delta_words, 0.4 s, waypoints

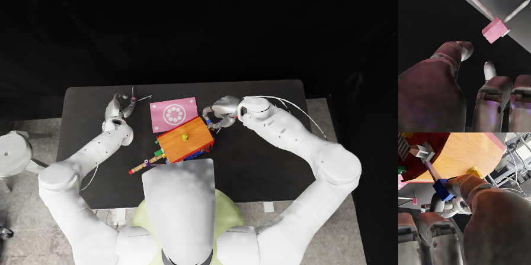R 51 1011 401, -49 84 -23, 46 2 -89, 10, tips -37 -84 195, -35 -100 194, -20 -74 103, 1 -77 96, 20 -84 87. L -308 1131 559, 41 61 68, -87 4 49, 26, tips -45 75 198, -42 109 198, -20 74 102, 0 76 96, 18 82 86. Camera 1217, 1 94 33, 100 -1 0

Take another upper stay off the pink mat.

R down 2 tipnear 1 ccw 1 tipleft 1 close 10t500500500i500500500m500500500 L right 1 down 8 away 1 tipaway 0 open 2t500500500i500500500m500500500
